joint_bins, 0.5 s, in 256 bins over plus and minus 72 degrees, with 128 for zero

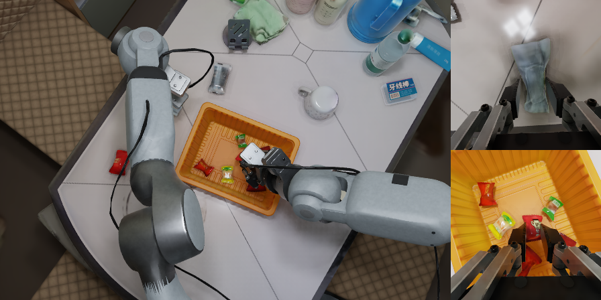R joints -140 -79 91 94 130 -27 30, 493 150 55, 30 34 -89, 74 -67 0, 21. L joints 145 74 -44 -29 -56 -38 64, 658 358 21, 0 2 -100, -84 54 1, 33. Camera 375 223 1110, 13 -2 -99, 0 -100 2

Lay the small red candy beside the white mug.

135 129 127 131 133 128 128 39 130 127 122 131 132 128 130 126
